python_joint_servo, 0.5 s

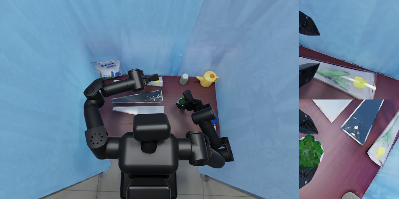R joints 13 -39 -2 -143 -5 79 43, 369 -239 111, 41 36 -84, 67 -74 0, 61. L joints -73 25 -80 -102 57 83 24, 559 66 155, 64 -2 -77, -73 -31 -60, 58. Camera -21 -2 1287, 32 1 -95, 3 -100 0
right.servo_j([0.219, -0.685, -0.038, -2.489, -0.084, 1.377, 0.751])
right.gripper.move(0.061)
left.servo_j([-1.275, 0.436, -1.398, -1.788, 0.986, 1.451, 0.412])
left.gripper.move(0.058)

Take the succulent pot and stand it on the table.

right.servo_j([0.786, -0.441, -0.274, -2.569, 0.001, 1.051, 0.620])
right.gripper.move(0.042)
left.servo_j([-1.879, 0.412, -1.933, -1.717, 0.914, 1.450, -0.155])
left.gripper.move(0.042)
